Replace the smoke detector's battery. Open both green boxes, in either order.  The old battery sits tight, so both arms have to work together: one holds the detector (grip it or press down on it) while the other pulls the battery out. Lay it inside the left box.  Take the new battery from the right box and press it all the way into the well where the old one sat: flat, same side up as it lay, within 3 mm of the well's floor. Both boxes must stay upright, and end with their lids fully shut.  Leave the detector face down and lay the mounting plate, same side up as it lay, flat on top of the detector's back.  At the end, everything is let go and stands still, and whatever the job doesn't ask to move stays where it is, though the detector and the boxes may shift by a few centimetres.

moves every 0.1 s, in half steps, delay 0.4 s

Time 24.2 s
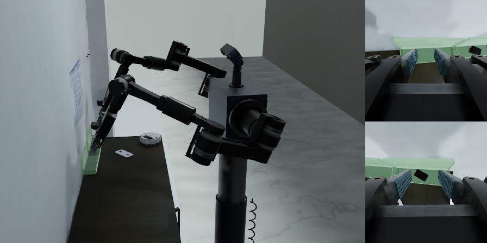C520 R402676716458587476480517596072 L409675654452587513496483598017 E500540

hold
hold
hold
hold
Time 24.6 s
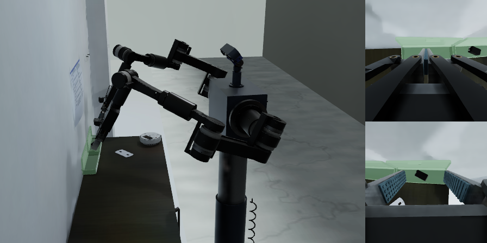C520 R402673717456587477481516597076 L410674654452587511495485599000 E500540

B496497505
B493493511
B489490515
B487488517
B486488518
B486488519
B486488519
B486488519
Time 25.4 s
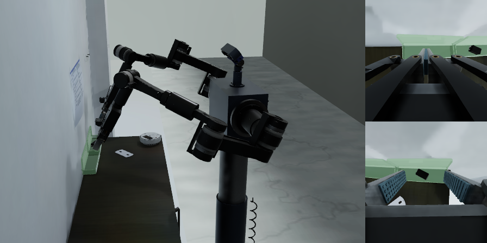C520 R404674716457587476479516596076 L413674654452587510494485599000 E500540

B486488519
B486488519
B486488519
B486488519
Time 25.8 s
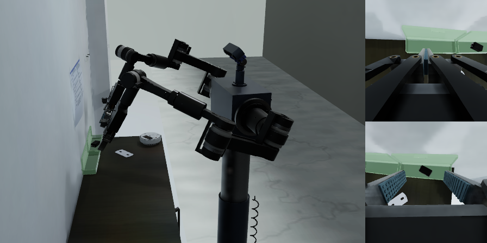C520 R407674713458587475476516596076 L419674652452587509490485598000 E500540

B486488519
B487488519
B487487519
B487487519
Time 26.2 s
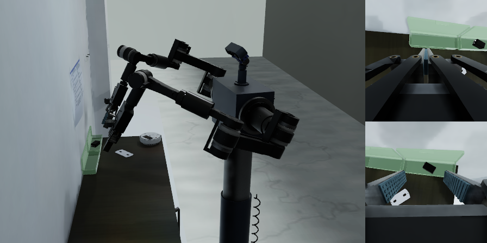C520 R411674711459587473472516595076 L424674650451587507486485598000 E500540

B486488519
B486488519
B486488519
B486488519
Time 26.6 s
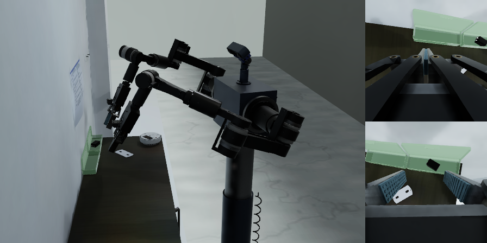C520 R414674709460587472469516594076 L430674648451587505483485597000 E500540

B486488519
B486488519
B486488519
B486488519
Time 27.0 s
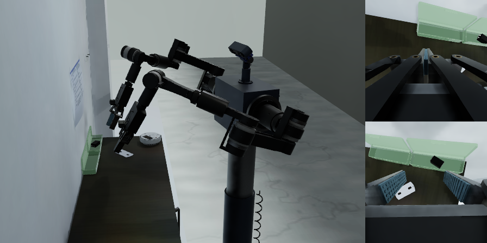C520 R418674707461587470465516592076 L436674647451587503479485597000 E500540

B486488519
B490491514
B493494509
hold
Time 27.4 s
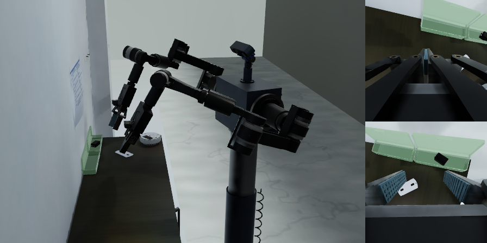C520 R422674705462587469462516591076 L442674646451587501476485596000 E500540

hold
hold
hold
hold
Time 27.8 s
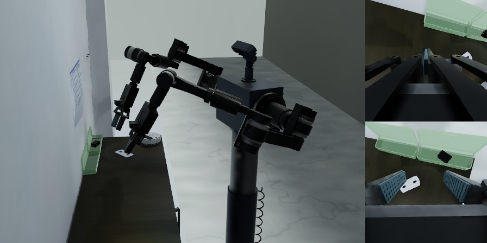C520 R424674704462587468460516590076 L446674645451587500474485595000 E500540

L499502506
L500502529495500502500
L504504559490498502500
L507508587488498503500
L510510605482498505500
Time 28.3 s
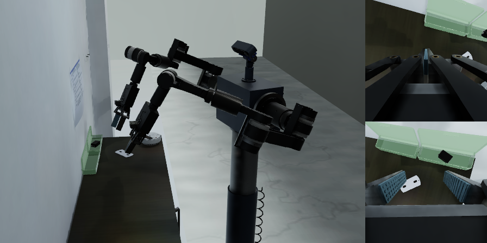C520 R424674704463587468460516590076 L446674645451587500473485595000 E500540

L516508621480498511500
L522508633480498515500
L526510637480500520500
L533510640481504522500
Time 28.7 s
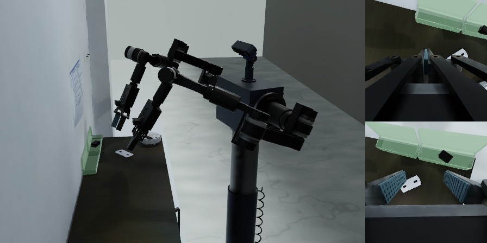C520 R424674704463587468460516590076 L447676659449586492471491595000 E500540

L540512636484506526500
L542512631488506527500
L544512621491508525500
L546514608495510522500
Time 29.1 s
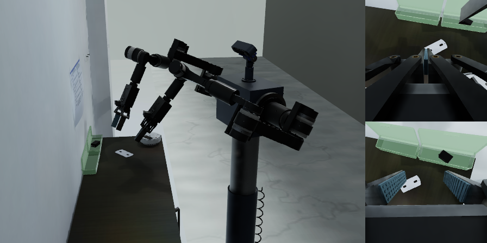C520 R424674704463587468460516590076 L453678691437575479469501595000 E500540

L541512589496510518500
L532510565498508514500
L519506537499504508500
L507502514
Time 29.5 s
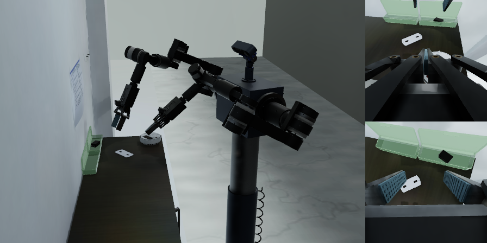C520 R424674704463587468460516590076 L461680714425562477472501596000 E500540

L502500501
hold
hold
hold
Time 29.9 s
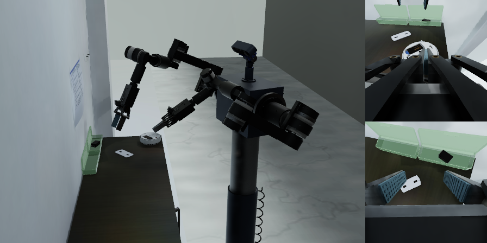C520 R424674704463587468460516590076 L467682726419555480477501597000 E500540

R502502501499498502500
R506504505499494502500
R515504511498490504500
R526508516499486506500
R536512523499482508500
R547516528499478508500
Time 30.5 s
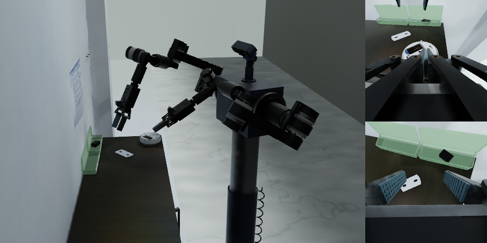C520 R425674704462587467458515589076 L467682726419555480477500597000 E500540

R556520532499478508500
R562522532497478507500
R566522534497478507500
R566522534499482506500
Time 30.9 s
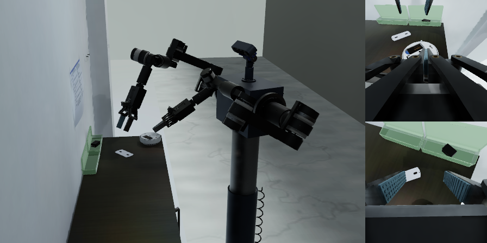C520 R434677708463585461445513582076 L467682726419555480476500597000 E500540

R559520529500484504500
R547516521498488504500
R529510513497494503500
R511504505
